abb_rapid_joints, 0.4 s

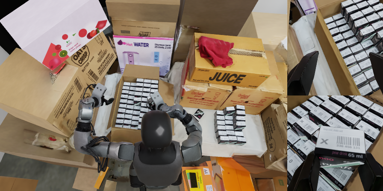R joints -58 -25 26 -20 83 65 -48, 326 15 147, 69 44 -58, 54 -84 0, 41. L joints -29 96 20 -4 -63 68 -46, 299 257 258, 64 -41 -65, -54 -84 0, 67. Camera -139 45 1077, 47 2 -88, 1 -100 -2
T_ROB_R: MoveAbsJ [-57.9,-25.0,25.6,-19.6,82.8,65.2,-47.8], vmax, fine, tool0;
T_ROB_R: g_MoveTo 41.4;
T_ROB_L: MoveAbsJ [-29.1,95.9,19.9,-3.6,-63.3,67.5,-46.2], vmax, fine, tool0;
T_ROB_L: g_MoveTo 67.2;

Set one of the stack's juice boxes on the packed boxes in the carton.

T_ROB_R: MoveAbsJ [-56.4,-24.6,27.4,-19.2,79.3,63.9,-45.6], vmax, fine, tool0;
T_ROB_R: g_MoveTo 70.5;
T_ROB_L: MoveAbsJ [-72.8,86.2,-28.3,0.9,-42.2,60.2,-69.1], vmax, fine, tool0;
T_ROB_L: g_MoveTo 66.5;
